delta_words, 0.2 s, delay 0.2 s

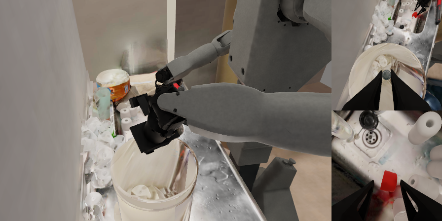R -55 838 1163, -20 93 -31, -79 4 61, 64. L -47 454 483, -26 86 43, 85 -1 52, 21. Base. Camera 909, 0 58 81, 100 0 0

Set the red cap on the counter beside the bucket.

R left 1 away 4 tipaway 1 cw 1 open 1 L right 0 tipaway 0 close 21
